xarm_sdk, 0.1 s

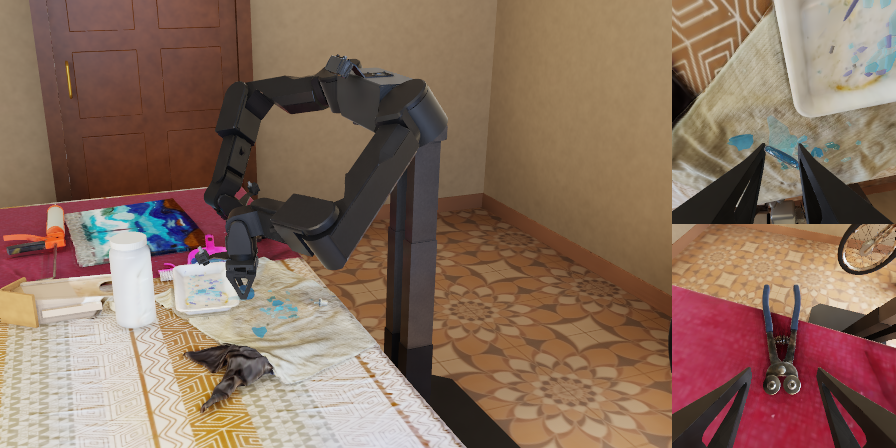R 332 -381 41, -67 -20 -71, -29 96 0, 74. L 490 104 75, -2 -1 -100, -35 -94 2, 36. Base. Camera 854 1620 805, -34 -87 -34, -93 37 0
right.set_servo_cartesian([331.6, -380.8, 40.7, 180.0, -44.7, -163.2])
right.set_gripper_position(625)
left.set_servo_cartesian([490.1, 104.0, 74.9, 178.8, 0.7, -20.5])
left.set_gripper_position(304)
base.move(0.0, 0.0, 0.0)

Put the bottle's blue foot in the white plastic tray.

right.set_servo_cartesian([331.6, -381.0, 40.8, 180.0, -44.7, -163.2])
right.set_gripper_position(640)
left.set_servo_cartesian([492.1, 88.7, 70.5, 178.1, 1.8, -20.0])
left.set_gripper_position(275)
base.move(0.0, 0.0, -0.1)
